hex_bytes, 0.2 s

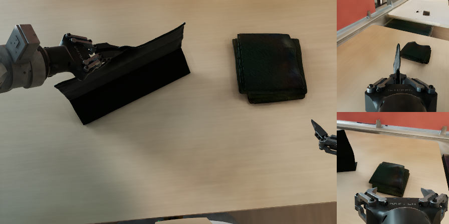R 348 837 237, -26 58 77, 95 -1 32, 102. L -104 787 356, 72 58 40, 49 -1 -87, 9. Camera 1017, 0 96 27, 100 0 0

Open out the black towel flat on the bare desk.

8008008008008008000008A196279A80280B801FFF
